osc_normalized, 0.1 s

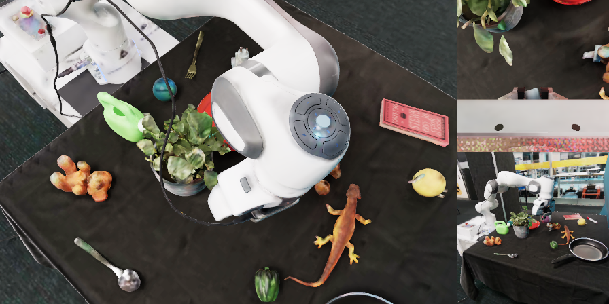R 692 -145 186, -16 -4 -99, 38 92 -10, 20. Camera 784 -331 758, -30 33 -89, 75 67 0

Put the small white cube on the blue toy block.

[-0.077, 0.114, 0.040, -0.001, 0.001, 0.186, 1.00]
